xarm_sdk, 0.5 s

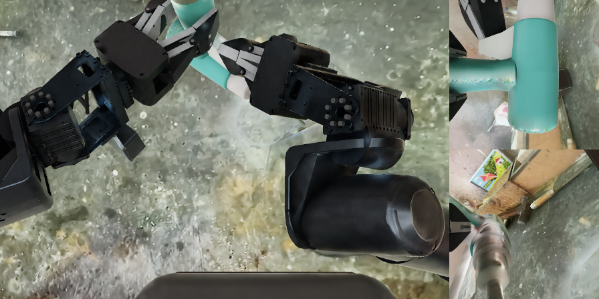R 406 29 211, 52 65 -55, -85 33 -41, 0. L 445 72 243, 73 -65 -21, 62 76 -17, 42. Camera 151 -1 857, 21 6 -98, 2 -100 -6
right.set_servo_cartesian([405.6, 28.6, 211.0, -143.5, 46.4, -83.0])
right.set_gripper_position(0)
left.set_servo_cartesian([444.6, 72.2, 242.9, -141.3, 74.2, 178.3])
left.set_gripper_position(333)

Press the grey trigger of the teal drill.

right.set_servo_cartesian([389.1, 8.8, 227.1, -143.5, 46.7, -82.8])
left.set_servo_cartesian([441.5, 69.2, 242.1, -140.6, 74.2, 178.4])
left.set_gripper_position(0)
